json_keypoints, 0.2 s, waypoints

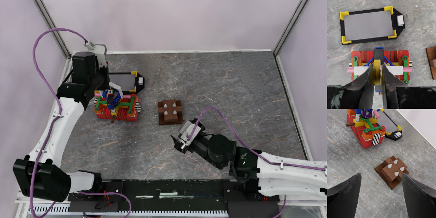R 164 -21 240, 67 73 -13, 73 -60 33, 60. L 371 253 259, 82 -8 -56, -10 -99 -1, 9. Camera -172 6 956, 50 3 -86, 1 -100 -3
{"right": {"points": [84.2, -109.4, 256.1, 135.2, 2.7, 227.2, 193.4, -45.5, 253.7]}, "left": {"points": [272.4, 262.7, 326.8, 369.7, 238.4, 259.3, 372.7, 267.0, 259.5]}}

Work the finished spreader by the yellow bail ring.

{"right": {"points": [85.1, -110.0, 255.5, 135.1, 2.8, 227.4, 193.9, -45.3, 253.7]}, "left": {"points": [272.5, 262.3, 334.6, 374.8, 241.8, 274.4, 376.9, 261.7, 274.5]}}
